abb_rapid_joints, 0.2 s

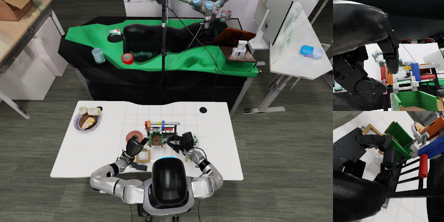R joints -16 -36 32 -4 60 25 -21, 309 -25 150, 10 99 5, 93 -7 -35, 11, tips -8 79 125, 2 100 124, -44 50 62. L joints -37 69 -79 -11 27 14 70, 300 106 191, 64 -46 -61, -21 66 -72, 25, tips -15 -70 126, -14 -105 125, -52 -47 58. Camera -146 11 1138, 57 -3 -82, -7 -100 -1
T_ROB_R: MoveAbsJ [-16.3,-36.4,32.2,-4.4,60.3,25.1,-21.3], vmax, fine, tool0;
T_ROB_R: g_MoveTo 11.5;
T_ROB_R: Set_thumb [-7.9,78.6,125.2];
T_ROB_R: Set_index [1.8,99.5,123.7];
T_ROB_R: Set_middle [-43.7,50.4,62.0];
T_ROB_L: MoveAbsJ [-36.9,69.0,-78.8,-11.5,26.8,14.3,70.0], vmax, fine, tool0;
T_ROB_L: g_MoveTo 24.8;
T_ROB_L: Set_thumb [-14.6,-70.3,125.7];
T_ROB_L: Set_index [-13.5,-104.6,124.6];
T_ROB_L: Set_middle [-51.6,-47.3,58.4];

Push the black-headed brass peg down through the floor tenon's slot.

T_ROB_R: MoveAbsJ [-19.2,-35.6,33.0,-0.8,59.2,25.5,-19.5], vmax, fine, tool0;
T_ROB_R: g_MoveTo 0.0;
T_ROB_R: Set_index [1.7,99.9,123.8];
T_ROB_L: g_MoveTo 30.7;
T_ROB_L: Set_index [-13.5,-104.5,124.5];
